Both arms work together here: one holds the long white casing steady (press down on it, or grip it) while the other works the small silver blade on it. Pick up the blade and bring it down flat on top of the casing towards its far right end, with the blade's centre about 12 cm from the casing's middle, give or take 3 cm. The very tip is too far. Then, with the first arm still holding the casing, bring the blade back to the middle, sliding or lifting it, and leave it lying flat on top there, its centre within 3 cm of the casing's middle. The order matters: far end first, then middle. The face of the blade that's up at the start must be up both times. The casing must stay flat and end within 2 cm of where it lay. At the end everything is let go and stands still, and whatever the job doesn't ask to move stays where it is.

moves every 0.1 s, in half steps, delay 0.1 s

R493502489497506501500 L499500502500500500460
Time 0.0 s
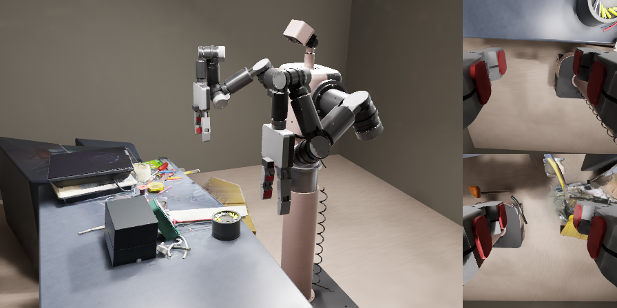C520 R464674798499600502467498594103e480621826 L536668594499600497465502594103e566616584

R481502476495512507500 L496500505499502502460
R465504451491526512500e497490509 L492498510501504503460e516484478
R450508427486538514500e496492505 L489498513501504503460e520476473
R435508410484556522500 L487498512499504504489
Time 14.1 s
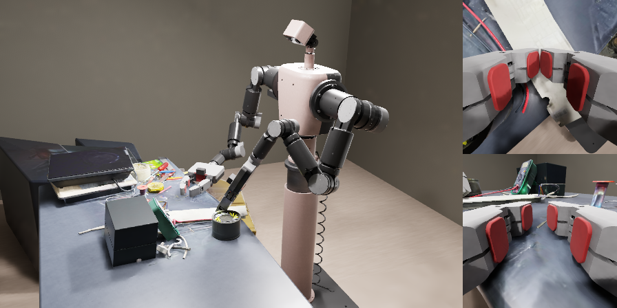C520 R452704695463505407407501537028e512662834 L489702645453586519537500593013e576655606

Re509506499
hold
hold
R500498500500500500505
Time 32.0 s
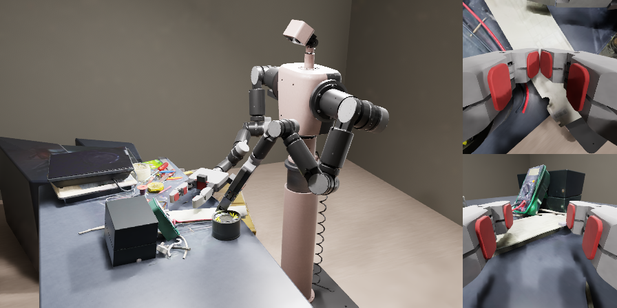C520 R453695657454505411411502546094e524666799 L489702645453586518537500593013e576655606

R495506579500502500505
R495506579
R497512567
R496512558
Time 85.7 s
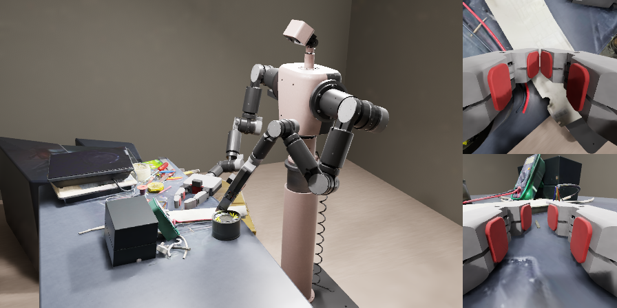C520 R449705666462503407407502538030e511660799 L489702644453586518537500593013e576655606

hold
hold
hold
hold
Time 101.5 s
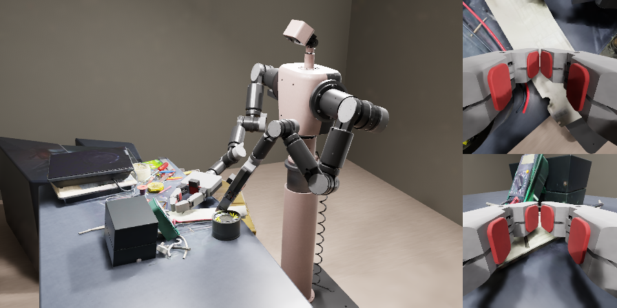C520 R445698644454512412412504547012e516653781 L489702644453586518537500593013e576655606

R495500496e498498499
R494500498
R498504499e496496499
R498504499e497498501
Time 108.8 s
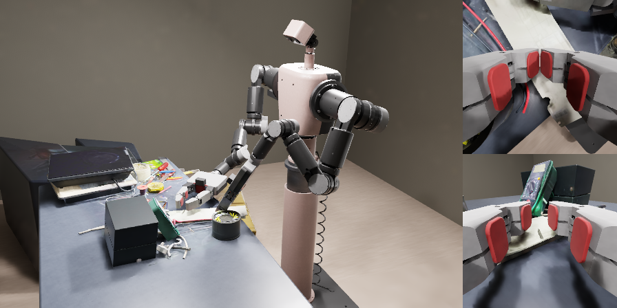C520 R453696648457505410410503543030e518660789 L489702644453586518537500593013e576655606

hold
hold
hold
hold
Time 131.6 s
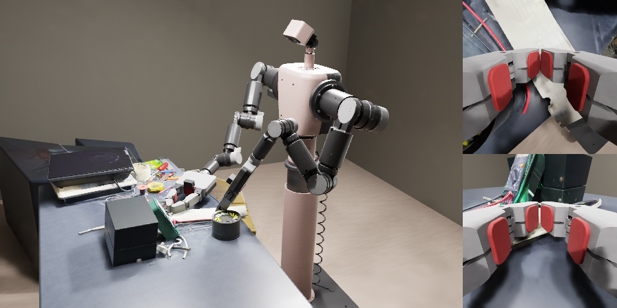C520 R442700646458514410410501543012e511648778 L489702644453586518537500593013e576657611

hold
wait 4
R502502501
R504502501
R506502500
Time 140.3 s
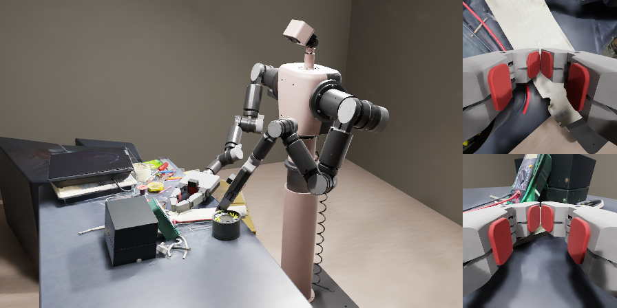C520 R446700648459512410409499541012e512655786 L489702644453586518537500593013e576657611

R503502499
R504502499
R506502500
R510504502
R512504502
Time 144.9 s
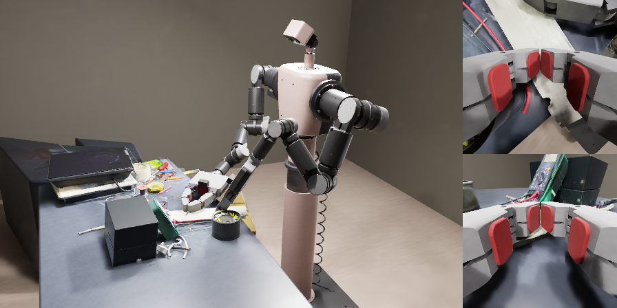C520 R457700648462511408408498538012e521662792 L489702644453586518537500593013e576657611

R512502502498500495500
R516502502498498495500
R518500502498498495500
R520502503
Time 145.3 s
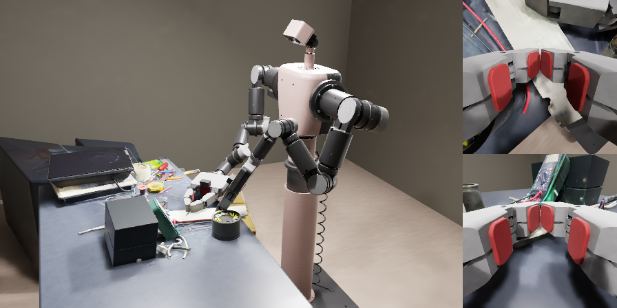C520 R460700648463510408407502538012e521663793 L489702644453586518537500593013e576657611

R516500502
R513502500498500499500
R510500502
R515500501500498500500
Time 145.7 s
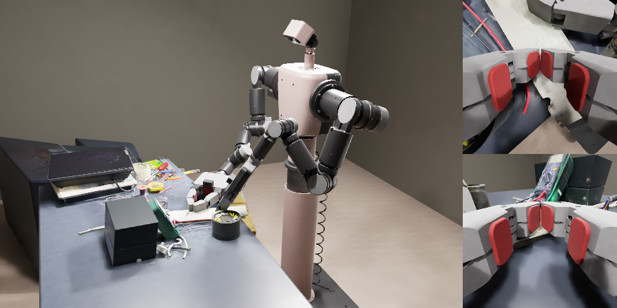C520 R463700649463509408407503538012e524664794 L489702644453586518537500593013e576657611

R514500503
R512502502498498499500
R510500502
R510502502
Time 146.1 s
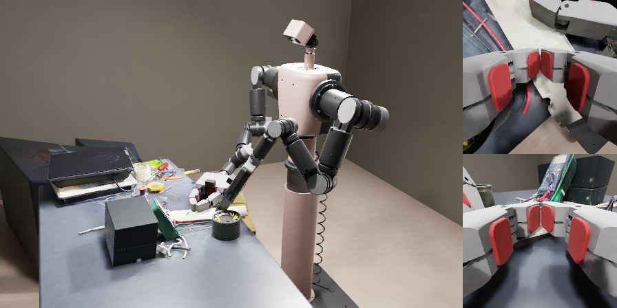C520 R466700649464509407407503537012e525665795 L489702644453586518537500593013e576657611

R510502502
R506500500
R506500500
R508500501
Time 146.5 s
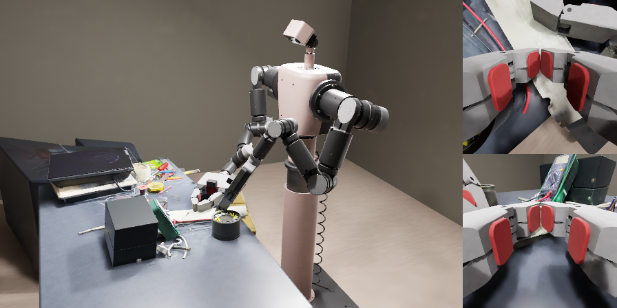C520 R467700649464509407407503537012e526666796 L489702644453586518537500593013e576657611

R508500501500498500500
R506500500
R506500500
R506500500
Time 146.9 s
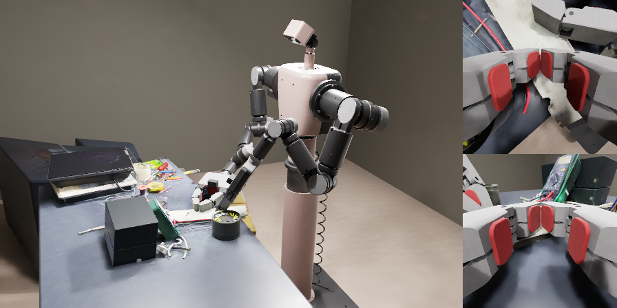C520 R468700649465509407407502536012e527666796 L489702644453586518537500593013e576657611

R506500500
R504500501
R504502501
R506502500498500499500
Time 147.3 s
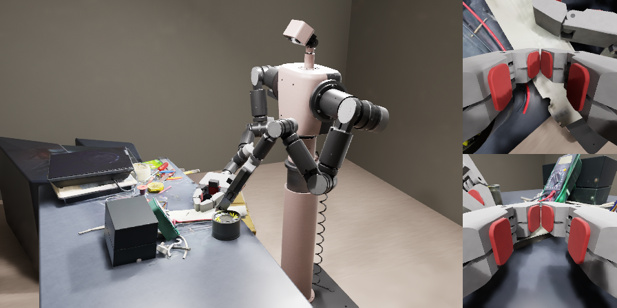C520 R469700650465509407407503536012e528667797 L489702644453586518537500593013e576657611

R506500500
R506500500
R506500500
R506500500
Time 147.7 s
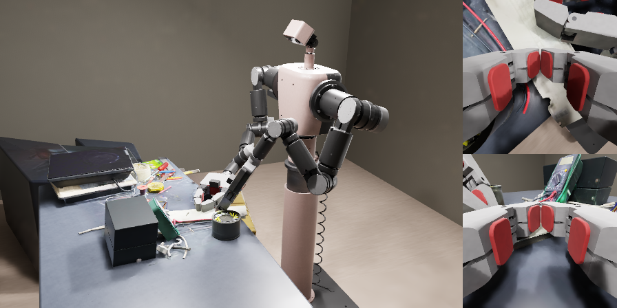C520 R470700650465508407407503536012e528667797 L489702644453586518537500593013e576657611

R506500502500498500500
hold
hold
hold
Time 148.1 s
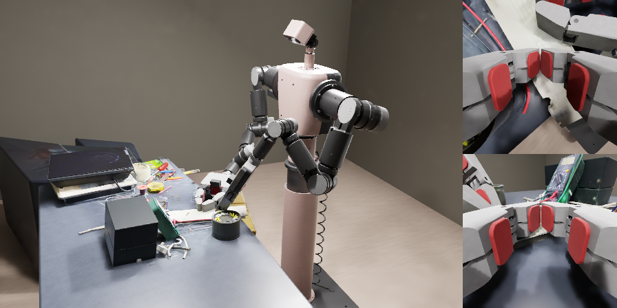C520 R471700650465508407406502535012e528667797 L489702644453586518537500593013e576657611

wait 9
R500490500500500500505
R500480500500500500505
R489476496498500499512
R476474491496502499511
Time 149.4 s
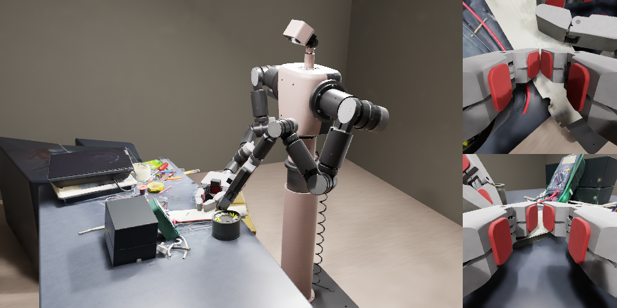C520 R471700650466509406406502534024e528666797 L489702644453586518537500593013e576657611

R459484483496502501505
R448492479
R452500480499500504500
R457508482497502503500
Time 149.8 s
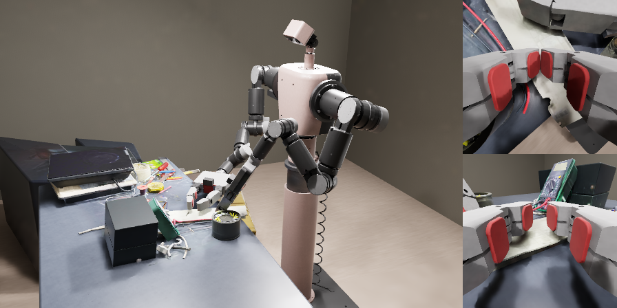C520 R462697647465507407407504536026e520662792 L489702644453586518537500593013e576657611

R476506485497500503505
R491506490
R498508495e508478465
R499508496
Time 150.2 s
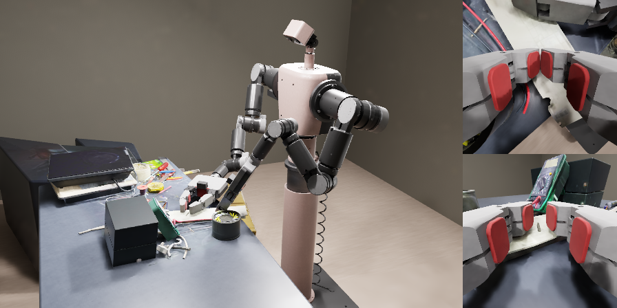C520 R457699645464505407407503536028e515653781 L489702644453586518537500593013e576657611

R499510497
R501508498
R500506500
R500502500500500500500
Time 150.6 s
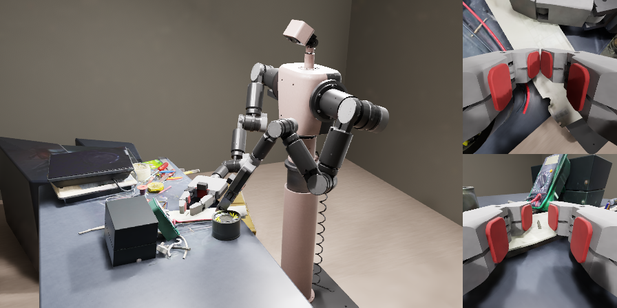C520 R457700645463506407407503537029e516651777 L489702644453586518537500593013e576657611

hold
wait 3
R500502500501502498500
R501500498499504497500
R503500499500502500492
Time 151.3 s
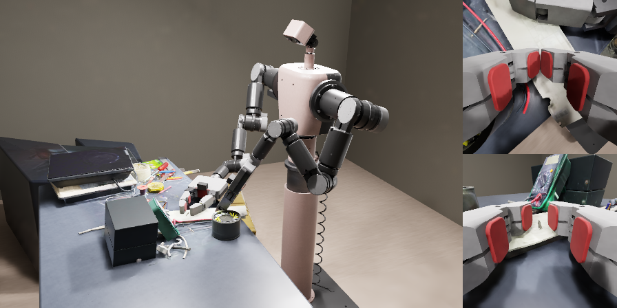C520 R457700644463506407407503537029e516651777 L489702644453586518537500593013e576657611

R502502501500500500491e504512512
R500502500501502498491e506514513
R497502501
hold
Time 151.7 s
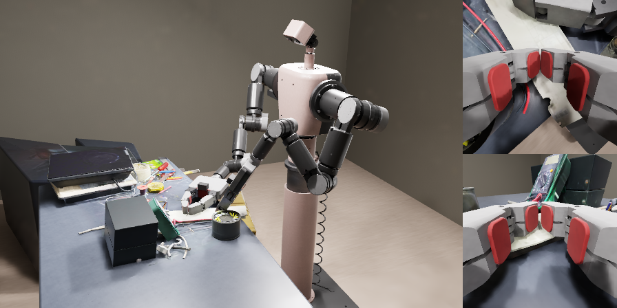C520 R458700644463506407407503538012e517652778 L489702644453586518537500593013e576657611

hold
Re501496496
Re500492489
R503498499e506494489
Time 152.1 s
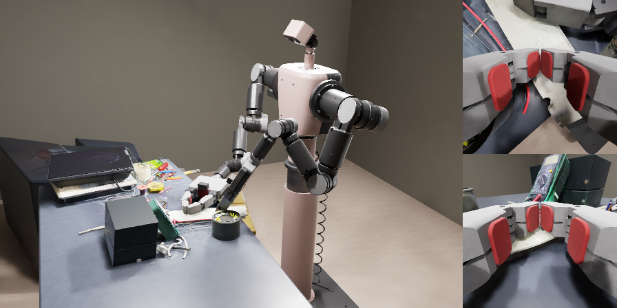C520 R457700644462506408408504539011e516653779 L489702644453586518537500593013e576657611

R504502499e510496489
Re511496487
Re512496490
Re513496488
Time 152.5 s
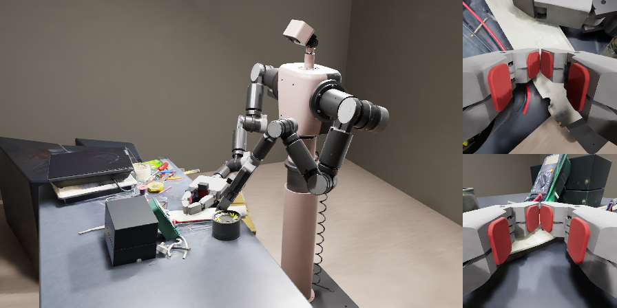C520 R458700644462506408408504538011e516652779 L489702644453586518537500593013e576657611

Re513496488
Re514496486
Re514496486
Re514496486
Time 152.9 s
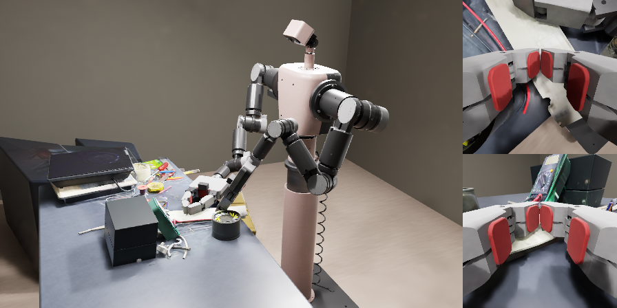C520 R458700644462506408408504538011e516653780 L489702644453586518537500593013e576657611

Re516496486
Re516498486
Re516496486
Re514496486
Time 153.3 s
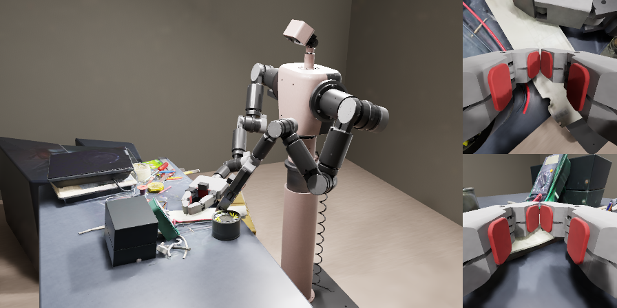C520 R458700644462506408408504538011e515653780 L489702644453586518537500593013e576657611

Re514496486
Re516496486
Re515498488
Re516496486
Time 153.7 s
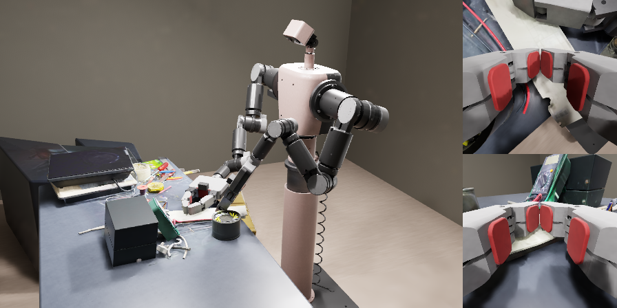C520 R458700644462506408408504538011e515652780 L489702644453586518537500593013e576657611

Re514496486
Re516496486
Re516498486
Re516496486
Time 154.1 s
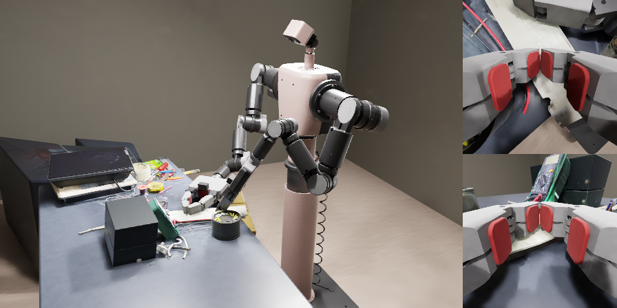C520 R458700644462506408408504538011e515652780 L489702644453586518537500593013e576657611

Re514496486
Re516496486
Re515498488
Re516496486
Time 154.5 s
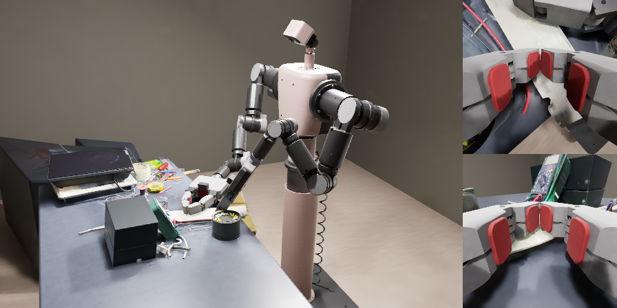C520 R458700644462506408408504538011e515652780 L489702644453586518537500593013e576657611

Re514496486
Re514496486
hold
R500502500
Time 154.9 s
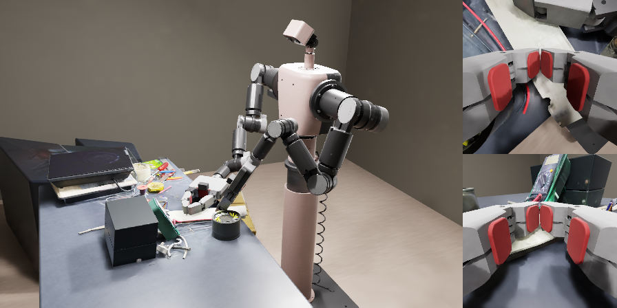C520 R458700644462506408408504538011e515652779 L489702644453586518537500593013e576657611

R502504501e509496488
R504504499499500497500
R508502501
R510500502
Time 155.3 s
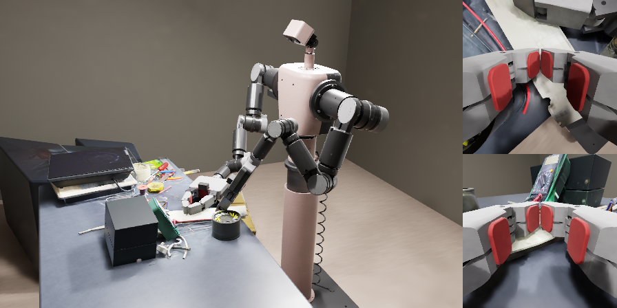C520 R458700644462506408408504538011e516652779 L489702644453586518537500593013e576657611

R508502503e517526523
R508500503500498500500e522524521
R505502504
R508504503
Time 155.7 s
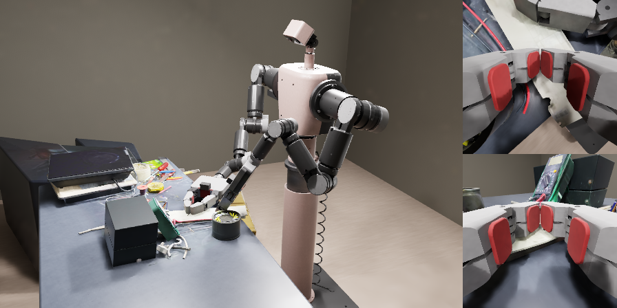C520 R460700644463506407407504537011e519656783 L489702644453586518537500593013e576657611

R508502501
R508500501
R508502503
R506502502
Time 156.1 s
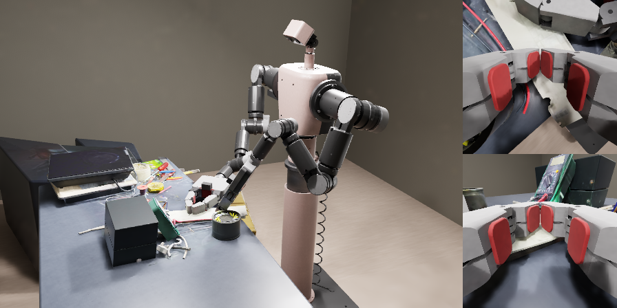C520 R462700644463506407407504537011e520658785 L489702644453586518537500593013e576657611

R506502500
R506502500
R506502500
R504502499
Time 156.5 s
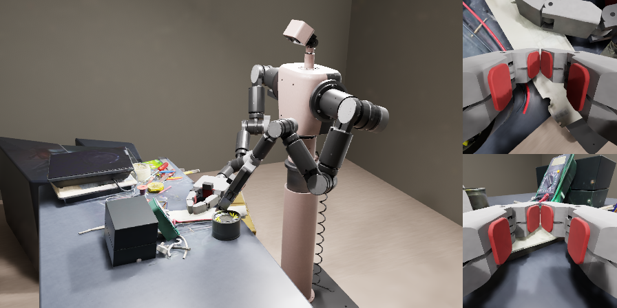C520 R463700645463506407407504537011e521659786 L489702644453586518537500593013e576657611

R504502501500498500500
R506502500
R506504500
R506504500
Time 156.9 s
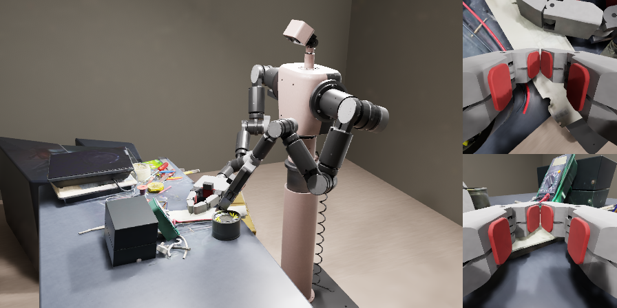C520 R463700645463506407407504537011e521660787 L489702644453586518537500593013e576657611

R506502500
R506502500
R506502500
R506504502
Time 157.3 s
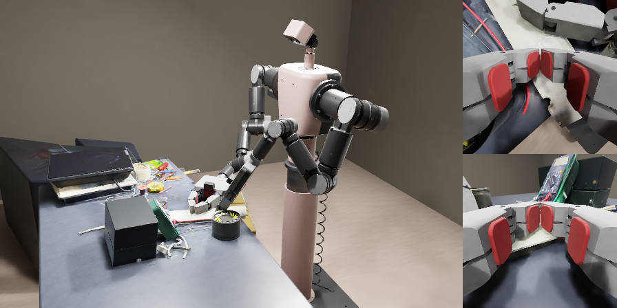C520 R464700645464506407407504537011e522660787 L489702644453586518537500593013e576657611

R504504501
hold
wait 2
R500500500
hold
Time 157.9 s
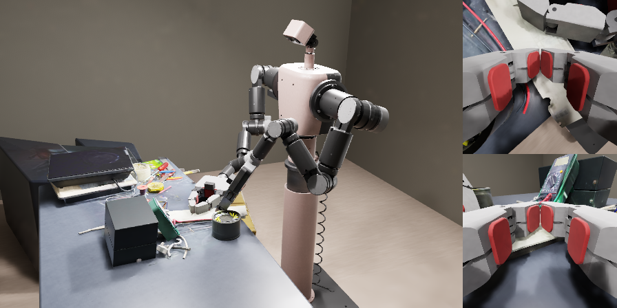C520 R465700645464506407407504537011e522661788 L489702644453586518537500593013e576657611

hold
hold
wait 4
R500492500
R500484500
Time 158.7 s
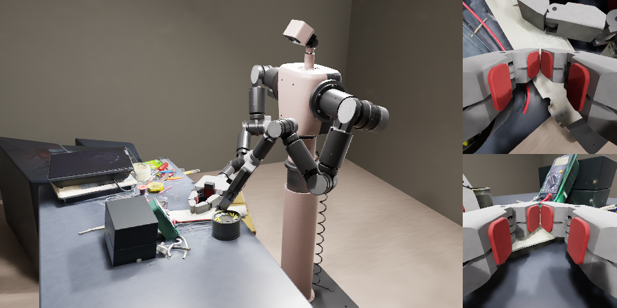C520 R465700645464506407407504536011e523661788 L489702644453586518537500593013e576657611

R498480499500500500513
R496484501500502500513
R485486499499502502512
R477494498499502502508e480488491
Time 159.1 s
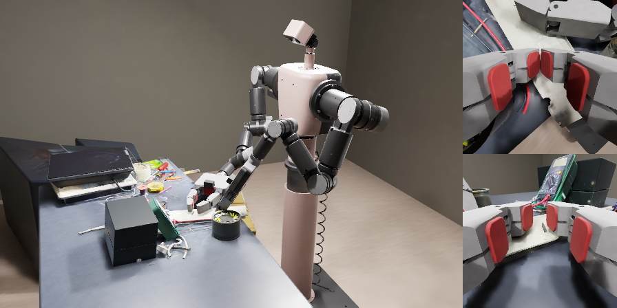C520 R464699646463507407407503537028e524663790 L489702644453586518537500593013e576657611

R480500497
R486502497499502502500
R492502497
hold
